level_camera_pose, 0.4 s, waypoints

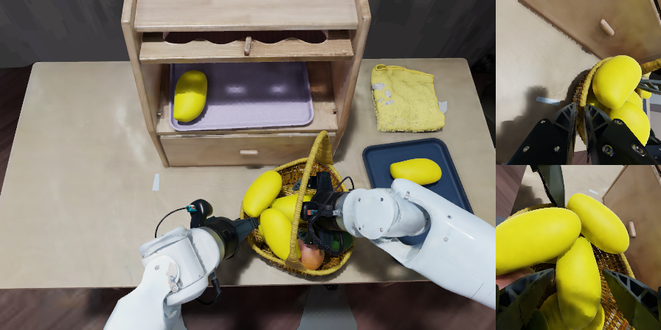R 116 790 251, -48 84 26, -3 -31 95, 77. L 1 792 210, 41 79 45, 79 -56 24, 11. Camera 870, 1 91 41, 100 -1 0
R529698313452584526497469595077 L500698303541579545579444524011

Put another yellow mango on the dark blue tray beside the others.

R528699314451583526497469595042 L500698303541579545579444525000
